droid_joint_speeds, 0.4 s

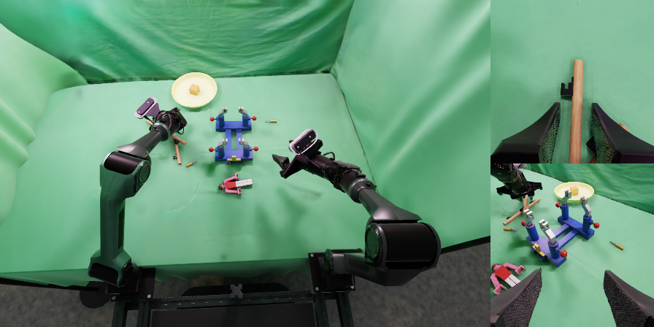R joints -3 79 -30 -80 -37 53, 325 -180 151, 65 57 -51, 66 -75 0, 69. L joints -19 134 -99 45 55 -102, 514 263 14, 35 45 -82, 82 -57 3, 35. Camera -89 -36 883, 45 -2 -89, -3 -100 1

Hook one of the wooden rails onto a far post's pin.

[0.00, 0.00, 0.00, 0.00, 0.00, 0.00, 0.31, 0.01, -0.01, 0.02, 0.00, -0.03, -0.02, 1.00]
